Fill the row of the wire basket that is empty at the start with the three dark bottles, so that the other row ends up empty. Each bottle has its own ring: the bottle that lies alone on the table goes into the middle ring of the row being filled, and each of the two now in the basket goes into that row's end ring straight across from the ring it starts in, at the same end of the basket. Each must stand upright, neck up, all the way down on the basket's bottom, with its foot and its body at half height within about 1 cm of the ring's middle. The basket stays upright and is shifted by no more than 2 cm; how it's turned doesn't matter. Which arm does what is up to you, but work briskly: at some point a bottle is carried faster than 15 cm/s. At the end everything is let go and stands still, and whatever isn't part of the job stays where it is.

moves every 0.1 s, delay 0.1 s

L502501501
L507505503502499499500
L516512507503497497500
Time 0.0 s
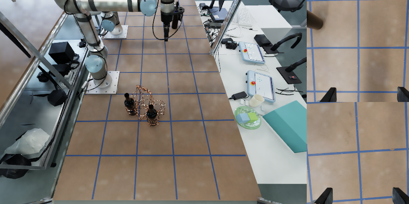C561 R516640452504600497494497400088 L513632566503600503501503400088

L527520512506495495500
L537529517508493492500
L547536521510491490500
L554543526512489488500
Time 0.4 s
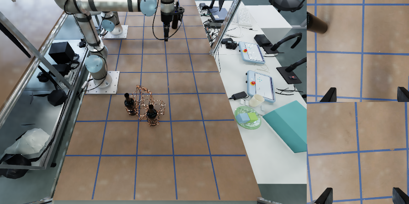C561 R516640452504600497494497400088 L520637569507599508506508400088

L560548530514487486500
L563553533515485483500
L564556536516484481500
L563557538517482479500
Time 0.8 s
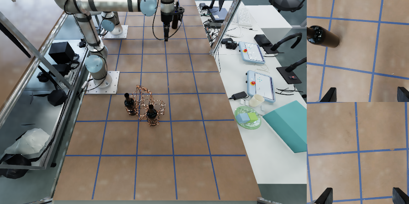C561 R516640452504600497494497400088 L534649576518596521518518403088

L559557540517480477500
L554556540517479476500
L546555541516478474500
L538552540515478473500
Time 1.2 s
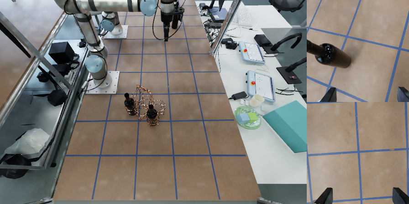C561 R516640452504600497494497400088 L547661585529589536535525410088

L529549540514477472500
L519545538514477471500
L509541537513478471500
L500536535512478471500
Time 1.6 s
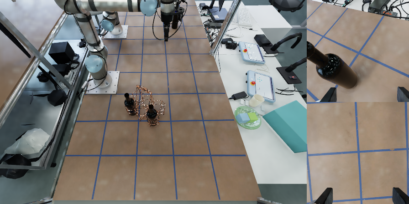C561 R516640452504600497494497400088 L556674596540573555560525424088

L492532533510479472500
L486528530509481473500
L481524527508482475500
L477520524507484477500
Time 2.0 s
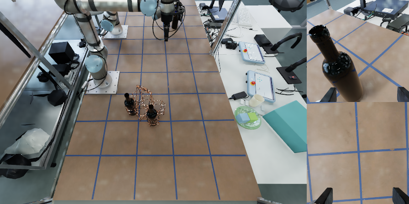C561 R516640452504600497494497400088 L554681604545558568576515437088

L476517520506486479500
L477513517505488482500
L480510513504490486500
L485507509503493490500
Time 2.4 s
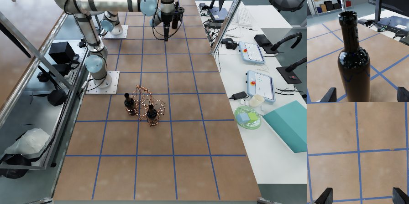C561 R516640452504600497494497400088 L549685609545546576585504447088

L490505505502496493500
L494503503501498496500
L497502501
L498501500
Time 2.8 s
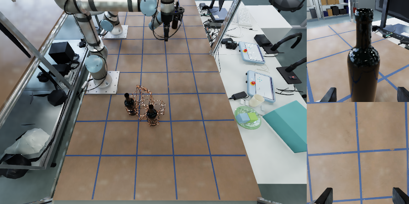C561 R516640452504600497494497400088 L546686610545543578587501450088

hold
hold
hold
hold
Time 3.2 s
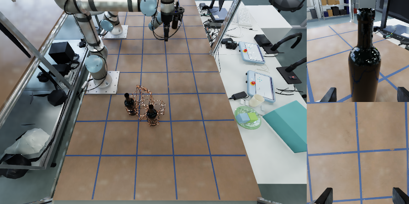C561 R516640452504600497494497400088 L546686610545542578587500450088

hold
L503503504
L506507509
L509510513
L512511516
L510509514
L510509515
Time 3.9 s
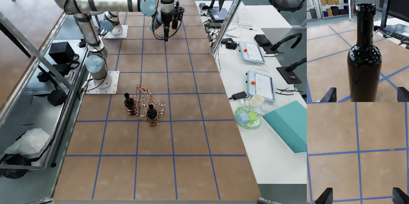C561 R516640452504600497494497400088 L548689612545543578587500450088

L510509516499499500500
L511509518
L512510519
L510508516
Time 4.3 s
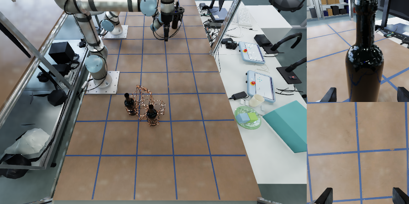C561 R516640452504600497494497400088 L550691616545543578587500450088

L510508516
L510508517
L510509518
L511509519
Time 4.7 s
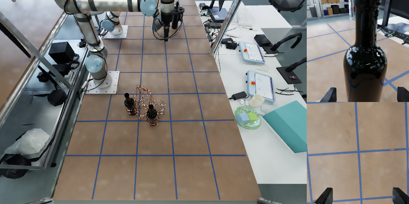C561 R516640452504600497494497400088 L552693620545543578587500451088

L509507516
L508506515
L507506513
L506505511
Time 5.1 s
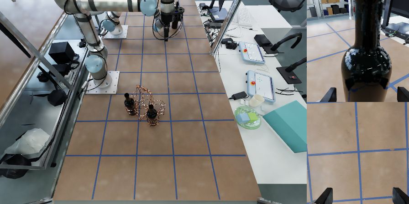C561 R516640452504600497494497400088 L554695623545543578587500451088

L506504510
L504503507500500500460
L503501505500500500460
L502501504500500500460
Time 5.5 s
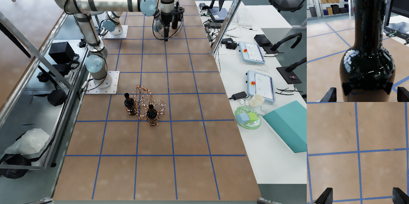C561 R516640452504600497494497400088 L555696625545543578587500451088

L501500503
L501500502500500500460
L501500502500500500460
L501500501500500500460
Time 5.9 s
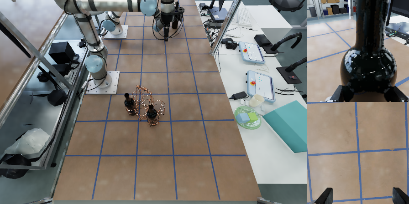C561 R516640452504600497494497400088 L556696625545543578587500451068

L501500501500500500460
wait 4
L500496500
L499492500
L499486500
L499480500
L500475500
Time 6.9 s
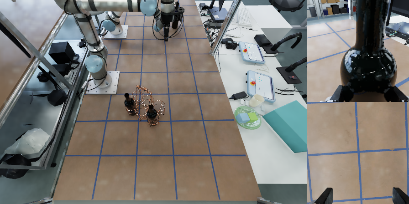C561 R516640452504600497494497400088 L556695626545543578587500450068

L500473500
L500476500
L500481500
L499487500
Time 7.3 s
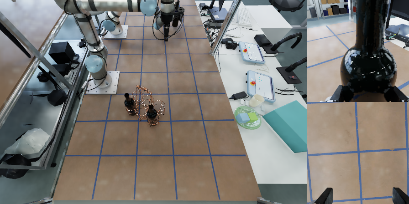C561 R516640452504600497494497400088 L556689626545543578587500450068

L499492500
L499495500
L499496500
L500497500
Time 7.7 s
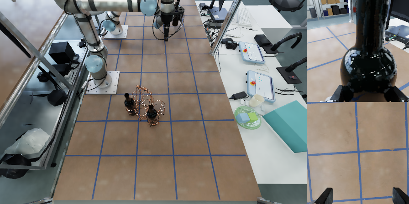C561 R516640452504600497494497400088 L556688626545543578587500450068

L500497500
L500498500
hold
hold
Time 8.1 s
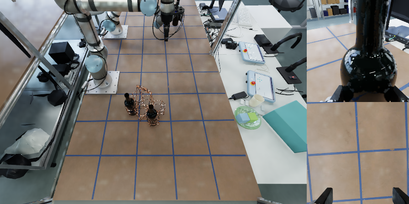C561 R516640452504600497494497400088 L556687626545543578587500450068

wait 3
L501499487500503500490
L504495451499513501490
L504487397497527502490
L497478334496544503490
L495480353496539502490
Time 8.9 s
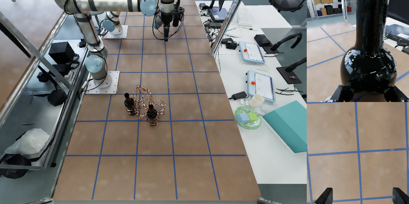C561 R516640452504600497494497400088 L557686616551544573582500443068

L493484387497530501490
L477478355497539501490
L479483388498530501490
L453473331498546501490
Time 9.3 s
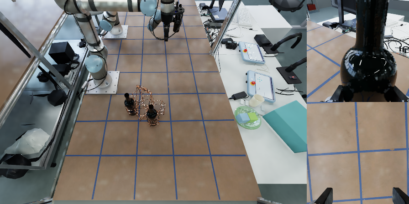C561 R516640452504600497494497400088 L555682582570547553560499420068

L458478364499537501490
L465483396499529500490
L437475361499541499490
L447480392500532499490
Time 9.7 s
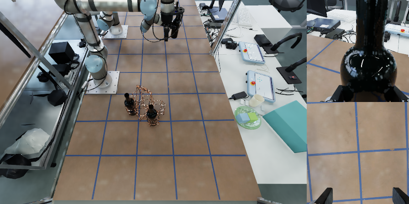C561 R516640452504600497494497400088 L545676547583548526531499405068

L409469348500548498490
L423475380500538498490
L439481410500529498490
L412475394500536497490
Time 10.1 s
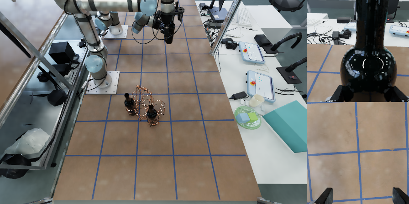C561 R516640452504600497494497400088 L528670515588547497498498400068

L430481420500528498490
L400474400500537496490
L420479424500529497490
L409477423500532496490
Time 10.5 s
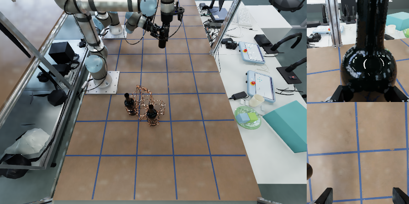C561 R516640452504600497494497400088 L509665494585546474472499404068

L420481438500527496490
L440486455500520497490
L460491471500513498490
L477495484500507499490
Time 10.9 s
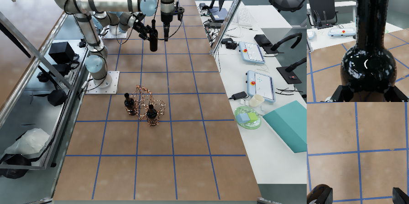C561 R516640452504600497494497400088 L492661481580543458453500412068

L488497492500504499490
L494498495
L497499497
L498499498
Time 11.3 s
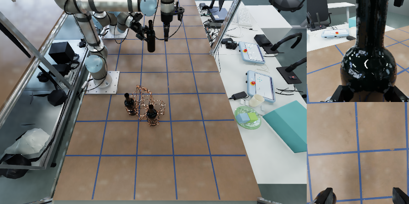C561 R516640452504600497494497400088 L489660479579543455451500413068

hold
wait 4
R498498504500499501500
R492492514500496504500
R483483529500492509500
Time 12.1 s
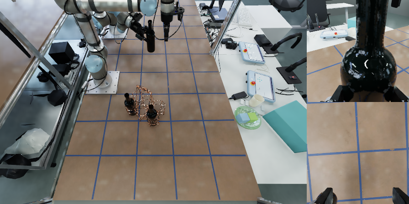C561 R516640452504600497494497400088 L489660478578543455450500413068

R471472545500487513500
R459462558500483518500
R447454566500480521500
R439450567500479522500
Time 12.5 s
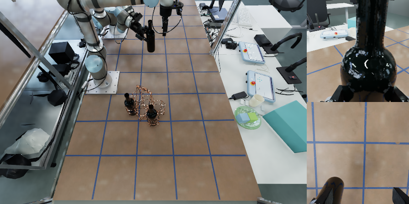C561 R508633463493600497506497400088 L489660478578543455450500413068

R436449562499479522500
R439454552499481519500
R451463539499485515500
R466475525499490510500
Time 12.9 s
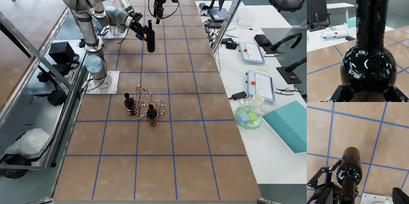C561 R494621477476597494523499403088 L489660478578543455450500413068

R479485515499494506500
R489492508500497503500
R495496504
R498498502
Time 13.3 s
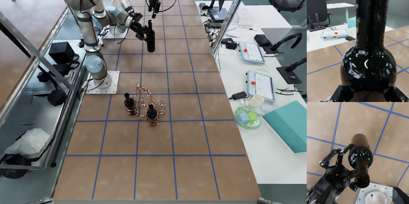C561 R489618481472596492527500404088 L489660478578543455450500413068

hold
hold
hold
hold
R499507500500500500464
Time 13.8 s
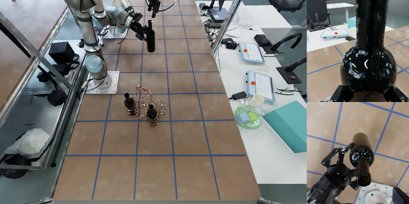C561 R489618481472596492528500404088 L489660478578543455450500413068

R499513500500500500464
R498519500500500500464
R498521500
R498517500500500500477
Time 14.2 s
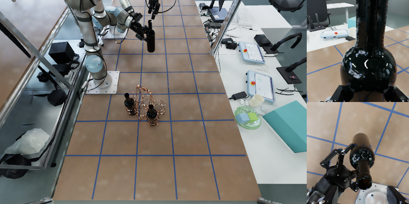C561 R489620481471595492528500404067 L489660478578543455450500413068

R496518500500500500492
R495518499
R494520499
R493522498
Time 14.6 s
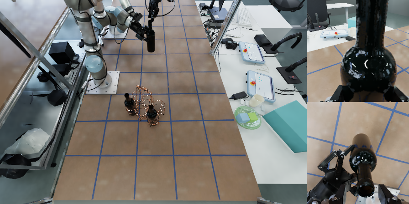C561 R488625481471595492528500404052 L489660478578543455450500413068

R494517498
R495515498
R496513498
R496511499
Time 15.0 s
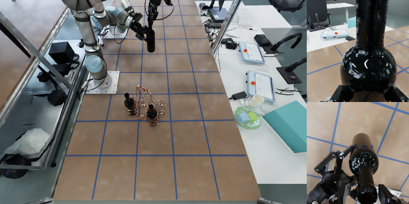C561 R487629481471595492528500404052 L489660478578543455450500413068

R497510499
R498507499500500500460
R498504499500500500460
R499502499500500500460
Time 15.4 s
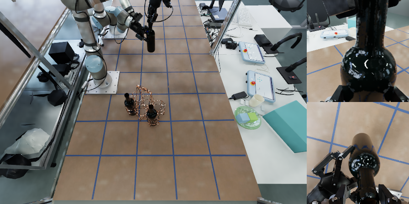C561 R486632481471595492528500404052 L489660478578543455450500413068

hold
R499500500500500500461
R500500500500501500469
R499500500500501500469
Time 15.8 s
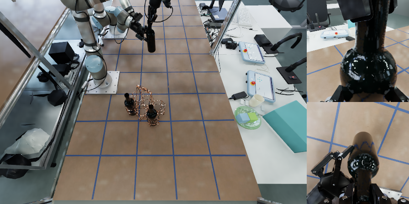C561 R486632481471595492528500404031 L489660478579543455450500413068

R499500500500501500469
hold
hold
hold
hold
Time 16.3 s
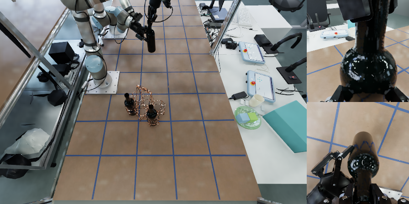C561 R486632481471595492527500404031 L489660478578543455450500413068

hold
hold
L500500500500500500521
L500500500500500500521
L500500500500500500521
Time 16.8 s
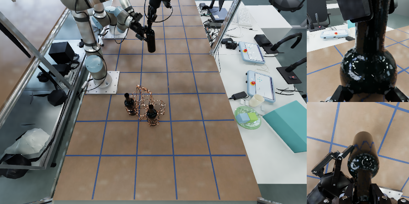C561 R486632481471595492527500404031 L489660478578543455450500413068

L500500500500500500521
L500500500500500500516
hold
hold
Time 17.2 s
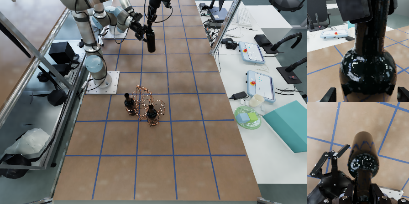C561 R485632481471595492527500404031 L489660478578543455450500413089

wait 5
R501499500 L496498503
L491496505
R501498500 L488494508
L485492509
L485492509
L488494507
